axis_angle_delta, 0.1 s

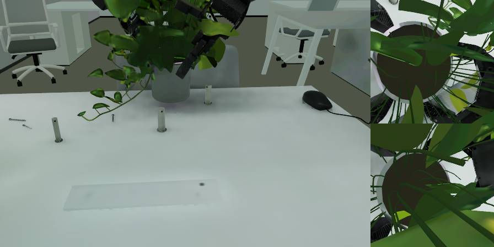R 424 -131 104, 45 46 -77, 72 -69 0, 105. L 459 -74 102, -19 -51 -84, -94 34 0, 105. Camera 1388 -133 383, -90 7 -43, 8 100 0

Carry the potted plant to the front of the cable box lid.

right position: 1.8 0.5 1.8; rotation: 0.19 -0.15 0.97 7.7; gripper: 9.5
left position: -0.7 -2.9 1.5; rotation: -0.57 0.13 0.81 6.0; gripper: 9.5
